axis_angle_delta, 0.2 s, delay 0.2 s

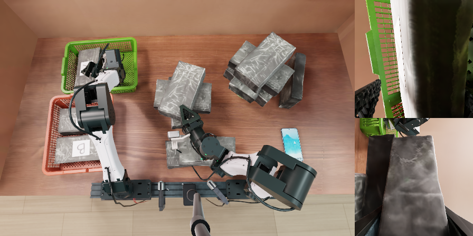R 274 21 195, 87 49 0, -1 0 100, 49. L 499 439 56, 22 85 -48, -5 -48 -87, 88. Camera 15 26 913, 31 2 -95, 0 -100 -2

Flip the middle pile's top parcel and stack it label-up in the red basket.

right position: 0.2 -0.1 0.4; rotation: -0.11 0.98 -0.15 0.5; gripper: 0.7
left position: 0.6 -0.5 0.8; rotation: -0.86 -0.50 0.04 10.6; gripper: 8.8
